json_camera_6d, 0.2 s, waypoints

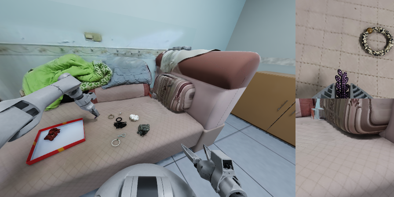R 263 277 492, -1 -11 99, 100 3 2, 119. L -457 148 765, 6 67 74, 96 17 -22, 15. Base. Camera 592, 4 -88 -48
{"right": {"position": [0.263, 0.277, 0.492], "rotation": [0.027, -0.994, -0.108, 1.000, 0.025, 0.015], "gripper": 0.119}, "left": {"position": [-0.457, 0.148, 0.765], "rotation": [0.273, -0.727, 0.630, 0.961, 0.168, -0.222], "gripper": 0.015}, "base": [0.000, 0.000, 0.000]}

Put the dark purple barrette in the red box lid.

{"right": {"position": [0.263, 0.277, 0.492], "rotation": [0.027, -0.994, -0.109, 1.000, 0.025, 0.015], "gripper": 0.119}, "left": {"position": [-0.458, 0.148, 0.764], "rotation": [0.272, -0.726, 0.632, 0.961, 0.169, -0.221], "gripper": 0.000}, "base": [0.000, 0.000, 0.000]}
